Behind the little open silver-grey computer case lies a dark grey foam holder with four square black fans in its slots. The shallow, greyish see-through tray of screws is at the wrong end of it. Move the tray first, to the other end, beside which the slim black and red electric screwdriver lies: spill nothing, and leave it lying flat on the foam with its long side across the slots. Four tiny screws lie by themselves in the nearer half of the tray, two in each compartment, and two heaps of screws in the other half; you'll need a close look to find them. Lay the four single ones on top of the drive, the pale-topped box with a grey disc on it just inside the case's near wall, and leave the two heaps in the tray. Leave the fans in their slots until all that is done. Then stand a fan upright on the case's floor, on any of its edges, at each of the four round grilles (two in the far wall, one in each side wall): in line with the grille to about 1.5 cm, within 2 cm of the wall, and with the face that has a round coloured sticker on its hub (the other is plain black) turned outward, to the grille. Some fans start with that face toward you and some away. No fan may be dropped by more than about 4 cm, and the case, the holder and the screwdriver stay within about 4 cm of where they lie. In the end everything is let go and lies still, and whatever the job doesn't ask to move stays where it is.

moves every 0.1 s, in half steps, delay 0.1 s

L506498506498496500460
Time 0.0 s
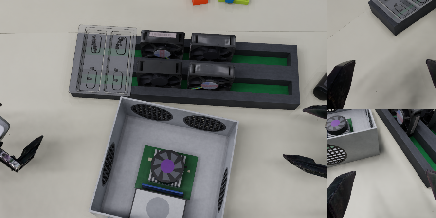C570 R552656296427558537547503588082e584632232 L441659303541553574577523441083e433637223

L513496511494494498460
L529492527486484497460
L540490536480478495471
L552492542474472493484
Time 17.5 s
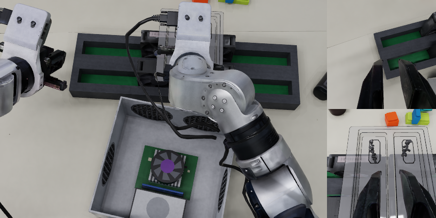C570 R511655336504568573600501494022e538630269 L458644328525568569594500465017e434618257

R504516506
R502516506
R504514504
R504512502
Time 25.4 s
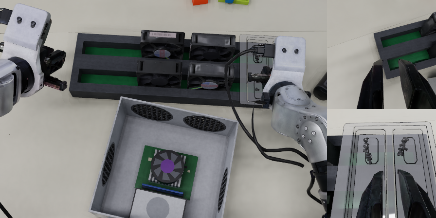C570 R549671332504568573600502494017e564639257 L458644328525568569594500465017e434618257

R493468470490496498500
R484460453482494499500
R480468451480492501500
R480478463484492501500
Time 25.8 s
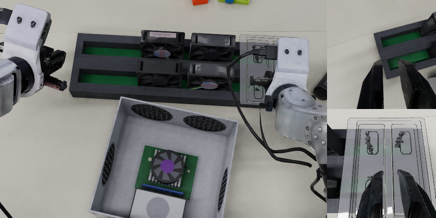C570 R549667327504573568600500494017e565639257 L458644328525568569594500465017e434618257

R483490473486492501500
R485494479488494501500
R487494483490494502500
R487494483490494502500
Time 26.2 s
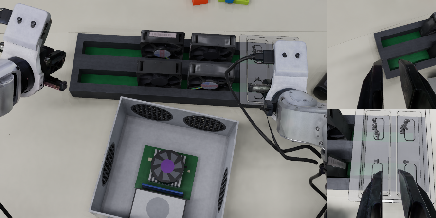C570 R547665322502579562600500497017e564638258 L458644328525568569594500465017e434618257

R489496485490496500500
R487496485492496500500
R489498488494496502500e506494502
R492498494e508492502
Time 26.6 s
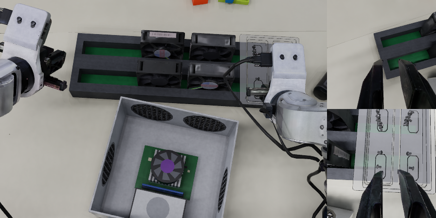C570 R546665319501582558600500499017e564638258 L458644328525568569594500465017e434618257

R494498498
R492498500
R496496500
R496498500
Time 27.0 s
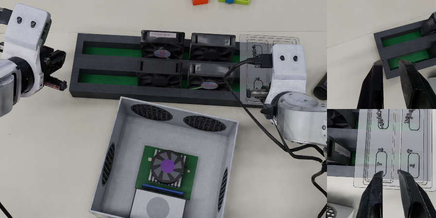C570 R546665318500582557600500499017e565638258 L458644328525568569594500465017e434618257

R496498500
hold
hold
hold
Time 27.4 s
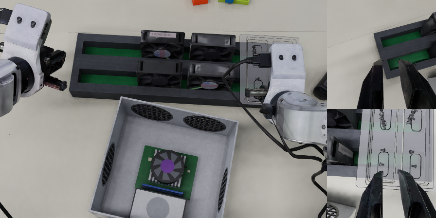C570 R545664319499582557600501500017e564637258 L458644328525568569594500465017e434618257

hold
R494512506
R489520513
R491524516
R491522512
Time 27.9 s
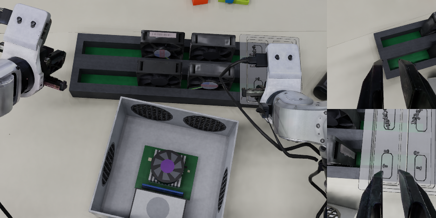C570 R543666320498582557600501501017e564638259 L458644328525568569594500465017e434618257

R494518510
R496516508
R498516506
R498516504
